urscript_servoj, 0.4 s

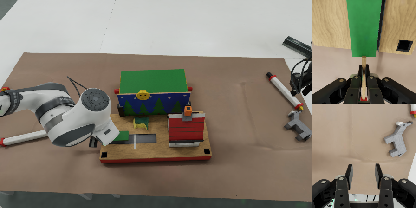R joints 4 -17 -16 -122 -4 106 -12, 462 -509 264, 0 0 -100, 7 -100 0, 40. L joints -37 -22 -1 -155 25 129 34, 348 253 89, 15 28 -95, -98 -7 -18, 8. Camera -2 -10 827, 57 2 -82, 4 -100 0
servoj([0.0640, -0.2937, -0.2710, -2.1275, -0.0767, 1.8474, -0.2171]) # right
rq_move(138) # right
servoj([-0.6475, -0.3826, -0.0143, -2.6974, 0.4284, 2.2560, 0.5914]) # left
rq_move(231) # left

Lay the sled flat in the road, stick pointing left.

rq_move(137) # right
servoj([-0.6534, -0.3669, -0.0221, -2.7116, 0.4626, 2.2979, 0.5476]) # left
rq_move(254) # left
